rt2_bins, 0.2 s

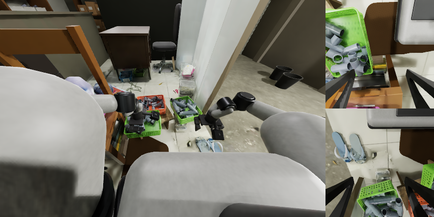R 339 -181 241, -4 3 -100, 1 100 3, 89. L 351 182 259, 1 0 -100, -100 0 -1, 89. Base. Camera 64 60 700, 69 -1 -72, 0 -100 1

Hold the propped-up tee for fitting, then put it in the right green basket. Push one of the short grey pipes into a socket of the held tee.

0 128 128 128 128 128 128 2 128 128 128 128 128 128 2 136 129 127
